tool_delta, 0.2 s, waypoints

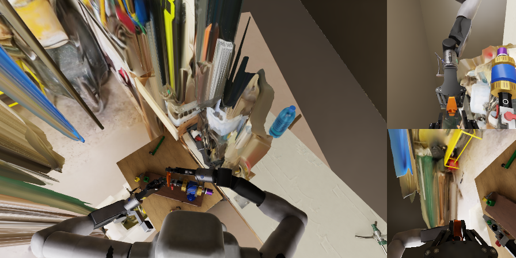R -101 987 316, -92 34 21, 37 92 14, 14. L -130 1006 270, 80 -39 46, 37 92 14, 38. Camera 1202, 1 88 47, 100 -1 0

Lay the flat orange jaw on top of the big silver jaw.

R500500500500500500486 L501500506500500500501
